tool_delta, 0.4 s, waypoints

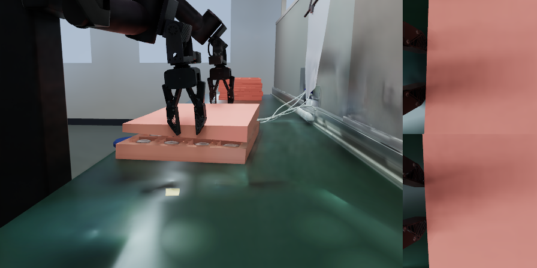R -35 156 886, 9 100 2, 97 -8 -23, 47. L 85 153 1405, 6 100 -4, -98 7 21, 47. Camera 239, 0 18 98, 100 0 0

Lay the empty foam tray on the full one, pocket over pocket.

R511497495501503499499 L516497503500504501499
